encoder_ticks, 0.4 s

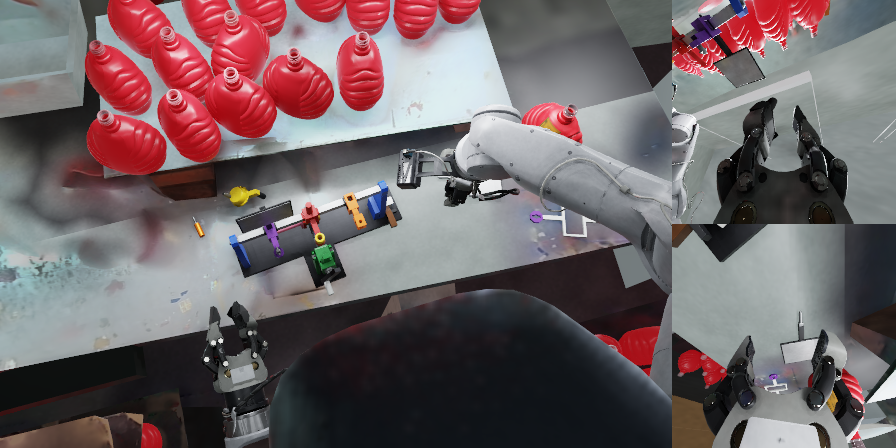R joints -4 -48 -18 -69 -28 -28 48, 507 -291 59, 16 3 -99, 92 -37 13, 85. L joints 119 -76 -63 -116 -70 -37 -13, 334 162 235, 99 0 14, -5 94 35, 20. Camera 163 35 1042, 31 -8 -95, -26 -97 0
2005,1501,1844,1264,1725,1727,2593,85,3407,1185,1332,729,1250,1629,1902,20

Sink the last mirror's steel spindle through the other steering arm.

2005,1389,1824,1441,1746,1601,2638,86,3407,1185,1332,729,1250,1629,1902,21
